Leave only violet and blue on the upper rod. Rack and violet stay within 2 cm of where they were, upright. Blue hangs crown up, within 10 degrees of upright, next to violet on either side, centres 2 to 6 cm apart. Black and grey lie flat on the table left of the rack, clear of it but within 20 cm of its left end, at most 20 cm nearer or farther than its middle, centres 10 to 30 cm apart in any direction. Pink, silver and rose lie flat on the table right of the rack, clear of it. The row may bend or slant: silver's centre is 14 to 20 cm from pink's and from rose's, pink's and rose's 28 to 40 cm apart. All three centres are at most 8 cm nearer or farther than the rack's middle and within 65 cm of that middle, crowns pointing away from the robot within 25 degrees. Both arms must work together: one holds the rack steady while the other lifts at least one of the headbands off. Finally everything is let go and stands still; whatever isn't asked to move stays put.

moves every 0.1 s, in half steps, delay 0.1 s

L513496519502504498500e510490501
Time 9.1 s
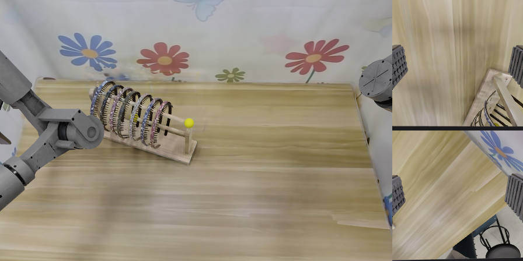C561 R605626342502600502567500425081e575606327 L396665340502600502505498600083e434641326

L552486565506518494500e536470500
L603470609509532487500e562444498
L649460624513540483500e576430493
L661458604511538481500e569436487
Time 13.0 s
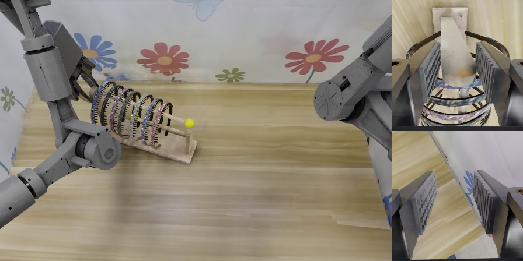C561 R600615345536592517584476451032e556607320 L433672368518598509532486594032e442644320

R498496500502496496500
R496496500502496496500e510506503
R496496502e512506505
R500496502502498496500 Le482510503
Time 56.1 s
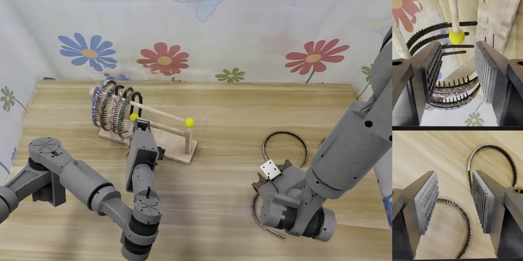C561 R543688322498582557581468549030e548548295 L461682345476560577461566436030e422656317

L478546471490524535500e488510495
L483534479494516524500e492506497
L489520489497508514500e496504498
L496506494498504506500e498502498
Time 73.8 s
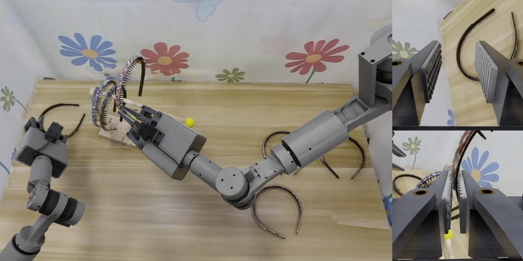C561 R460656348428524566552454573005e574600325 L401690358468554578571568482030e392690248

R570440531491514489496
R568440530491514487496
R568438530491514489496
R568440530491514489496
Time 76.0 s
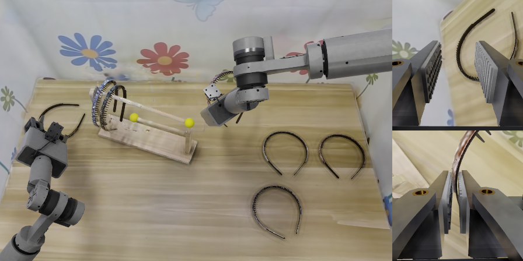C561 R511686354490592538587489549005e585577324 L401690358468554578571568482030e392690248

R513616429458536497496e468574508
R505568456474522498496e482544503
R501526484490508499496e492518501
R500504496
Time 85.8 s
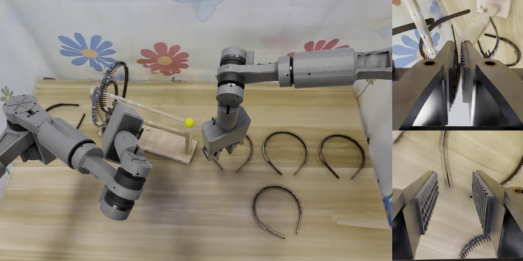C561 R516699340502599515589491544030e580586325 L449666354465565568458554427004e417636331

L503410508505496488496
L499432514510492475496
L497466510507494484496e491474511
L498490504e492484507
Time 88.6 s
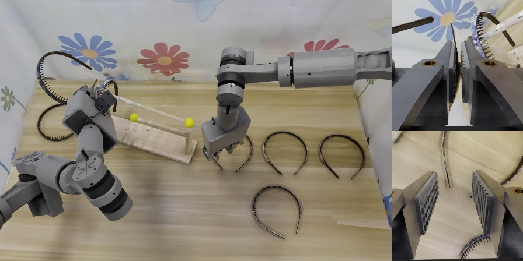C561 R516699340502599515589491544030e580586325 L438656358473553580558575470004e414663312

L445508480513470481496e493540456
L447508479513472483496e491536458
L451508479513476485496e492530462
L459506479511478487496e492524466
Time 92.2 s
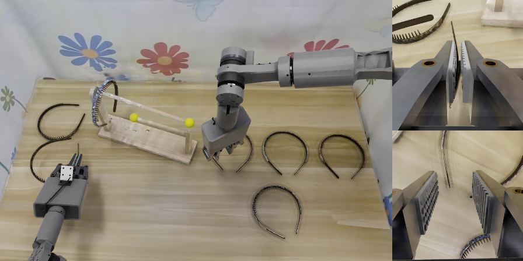C561 R516699340502599515589491544030e580586325 L418708339492552585598517498005e389679208

L498506494e499494490
hold
hold
hold
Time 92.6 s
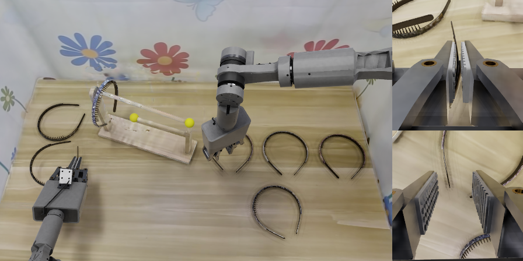C561 R516699340502599515589491544030e580586325 L418708339492552585598517498005e388678207

hold
L500512500
L500524500
L500524498e453504523
L498518500e442506534
L502514504
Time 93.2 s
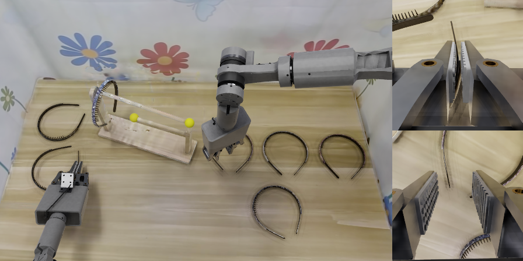C561 R516699340502599515589491544030e580586325 L417714338491553584598518499005e384678208

L502508502500502500520
L500502500500502500520e485500509
L500500500500500500518e487500509
L500500500500500500505
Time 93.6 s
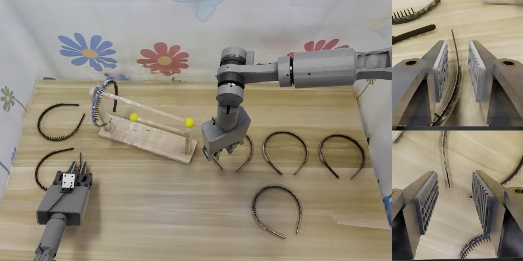C561 R516699340502599515589491544030e580586325 L417715338492553584598517498021e380678211

hold
hold
hold
L500454500500500500509
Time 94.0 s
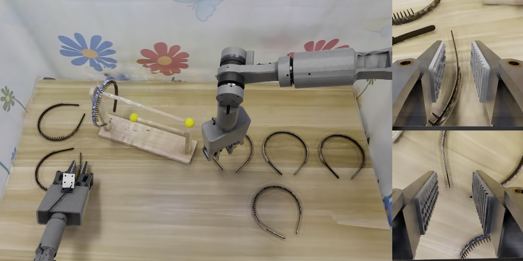C561 R516699340502599515589491544030e580586325 L418715338492553585599517498023e380679212

L500408500500500500509
L493422486508502499507e460492509
L486456471516506501500e423468485
L478474463516508507500
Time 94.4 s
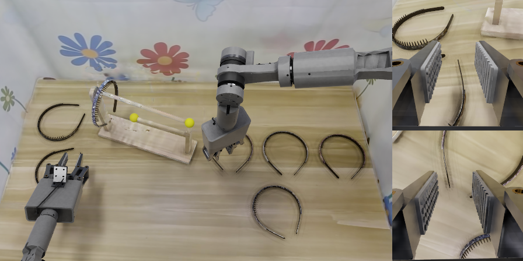C561 R516699340502599515589491544030e580586325 L416699336494547588598517498030e376677211

L473476460514506507500
L484488475508504505500
L495502490
hold
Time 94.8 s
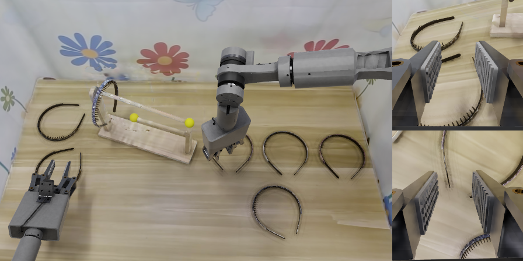C561 R516699340502599515589491544030e580586325 L413696331494541591598521496030e366670205

hold
hold
R520520437493492486500e482512499
R571550307479474461500e449544493
R617548234472458446500e429566487
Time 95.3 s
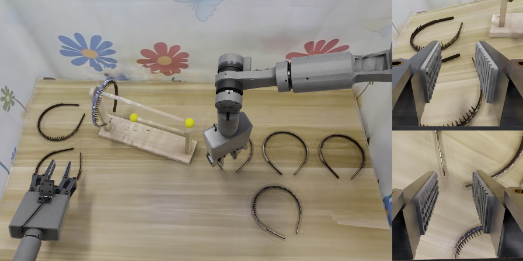C561 R524704323515598510584482551030e576589325 L413696331495541591598521496030e366670205

R603522299479460457500e441556486
R545506417493480482500e471526492
R509500485
R500500500
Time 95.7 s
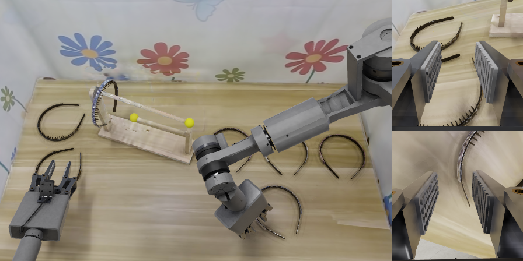C561 R537707296532595505570473567030e568597323 L413696331495541591598521496030e366670205

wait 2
R506504500500500500496
R512510501
R516512501
R516512501
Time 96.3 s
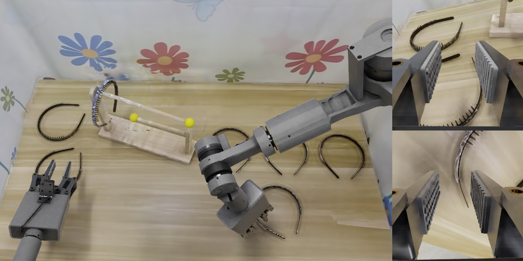C561 R539708296532595505569473567026e569598324 L413696331495541591598521496030e366670205

R516512501
R510508501
R508510499
R508514499
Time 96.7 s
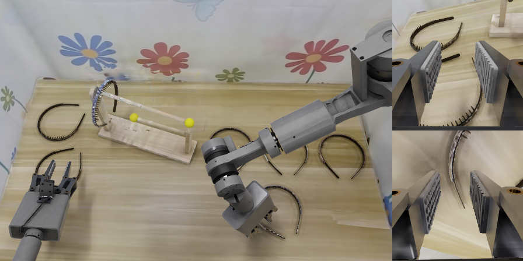C561 R541710297532595505569473567026e571599324 L413696331495541591598521496030e366670205

R508516501
R508518501
R508518499
R506514500
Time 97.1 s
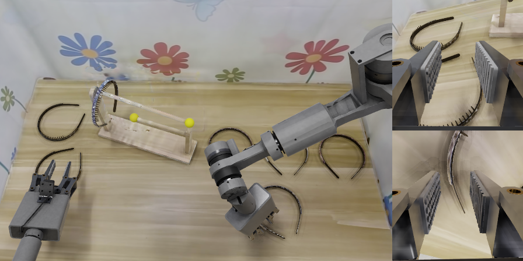C561 R543714297532595505569473567026e572601324 L413696331495541591598521496030e366670205

R504508500500500500495e508516501
R502506500500500500495e506516502
R498506498498500500495
R500506500
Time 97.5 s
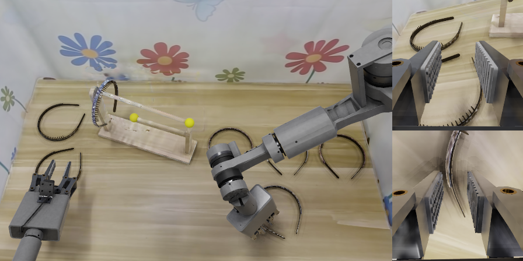C561 R544715297532595505569473567021e572604325 L413696331495541591598521496030e366670205

R500506500
R500504500
R500504500
R500504500
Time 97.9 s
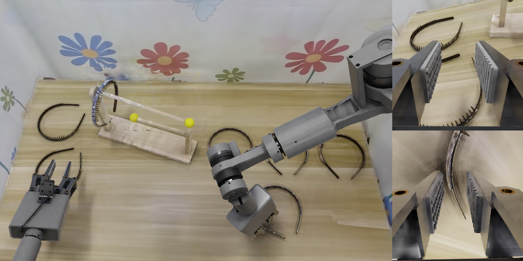C561 R544716297532595505570473566021e573604325 L413696331495541591598521496030e366670205

R500506500
R498506500
R500504500
R500504500
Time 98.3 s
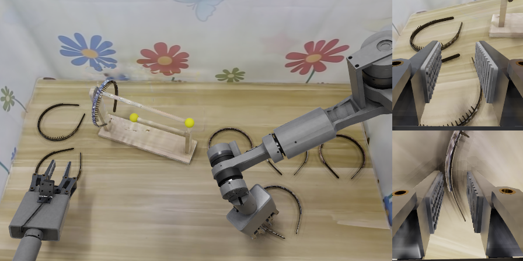C561 R544717297532595505569473567021e573605325 L413696331495541591598521496030e366670205

R500500500
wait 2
R500498500
R500496500
hold
R500502500500500500495
R500506500500500500495
R500504500500500500492
R498500500500500500494
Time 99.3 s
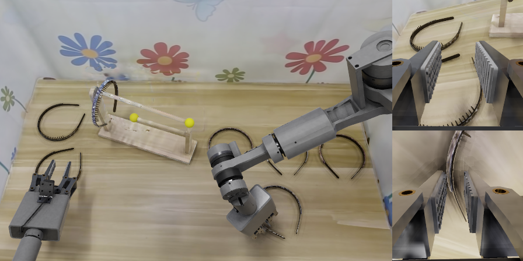C561 R544717297532595504569473567014e573605325 L413696331495541591598521496030e366670205

R500500500500500500494
R500500500500500500495
R500500500500500500495
hold
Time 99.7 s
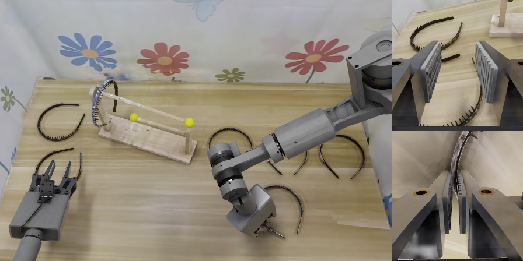C561 R544717297532595505570473567004e573604325 L413696331495541591598521496030e366670205

hold
hold
R500454500500500500506
R500408500
R490412535508500501500
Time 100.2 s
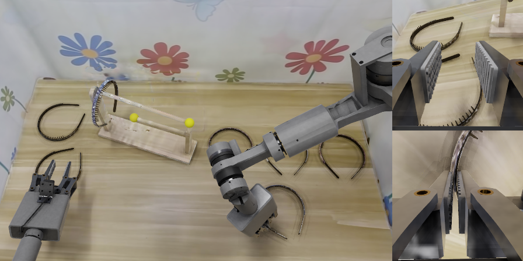C561 R544708296532594504569473567004e573600325 L413696331495541591598521496030e366670205

R484434563514500501500
R483442569516502501500
R483442569516502501500
R483442569516500501500
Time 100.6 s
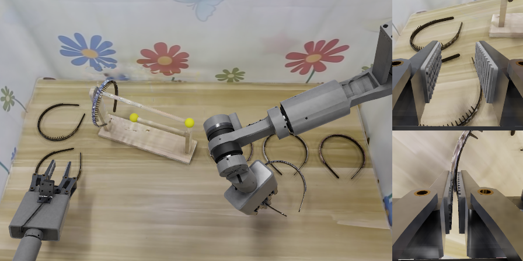C561 R541695310532594515570466563004e574588324 L413696331495541591598521496030e366670205

R483442569516500501500
R483442569516502501500
R483442569516502501500
R482442567516500501500
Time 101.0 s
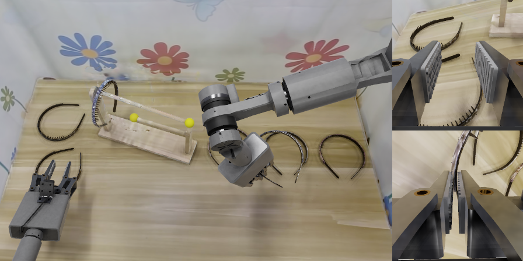C561 R537683324532592525570460559004e574579323 L413696331495541591598521496030e366670205

R482442567516500501500
R491466541510502499500
R497490512
hold
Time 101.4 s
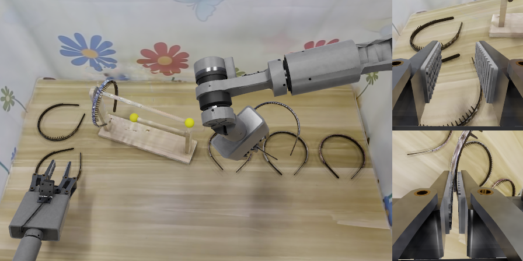C561 R535675334532589532571455555004e573574321 L413696331495541591598521496030e366670205

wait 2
R500502504e502500500
R497504514506500502500e498502500
R494504530514500503500e496502500
R489506547520500505500e492502499
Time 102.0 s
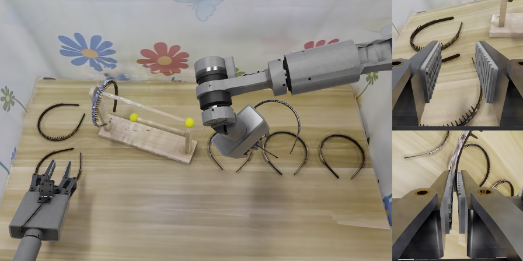C561 R534676337531588536572454552004e573574321 L413696331495541591598521496030e366670205

R484506559526498506500e488504499
R477504570533498508500e486506497
R469500576535496512500e484508497
R461494581537492514500e484506497
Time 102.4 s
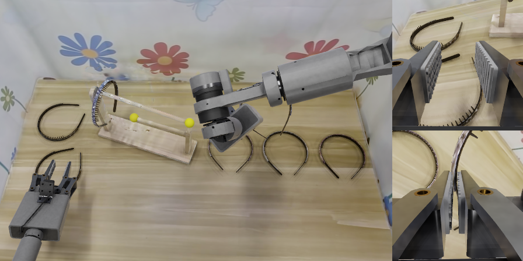C561 R529676352525579556575448541004e570575320 L413696331495541591598521496030e366670205

R453486583539490515500e480508495
R439480580539486517500e478508495
R427474575539482521500e478510493
R416468566540478523500e478510493
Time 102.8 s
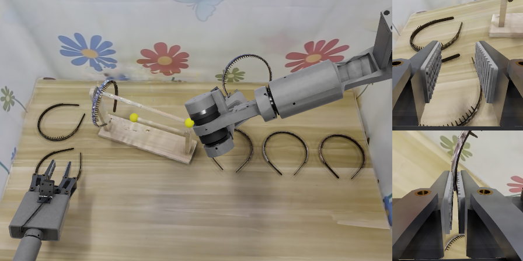C561 R516672371508561579579448532004e566576320 L413696331495541591598521496030e366670205

R407462552536474524500e476510494
R398460535532470524500e476510494
R393458521530468524500e475510492
R388460501526464524500e473510492
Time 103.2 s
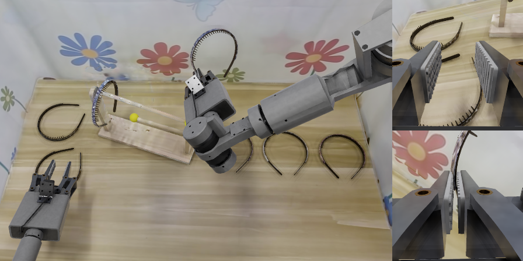C561 R495662380480537591581454537003e561578318 L413696331495541591598521496030e366670205

R387464483522462523500e475510492
R388470469519460521500e475510492
R393474455515460519500e477510491
R402480444511460515500e481508491
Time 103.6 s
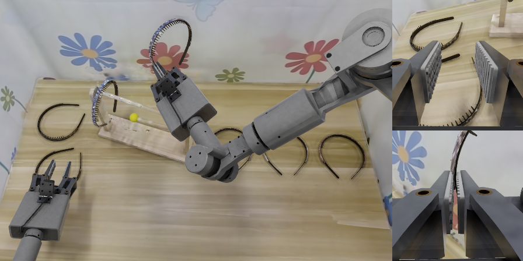C561 R470655374449518584575461554003e556580316 L413696331495541591598521496030e366670205

R412486438509462511500e482506493
R424492437507466510500e484508493
R434496436503468508500e486506493
R448500441502472506500e488504495
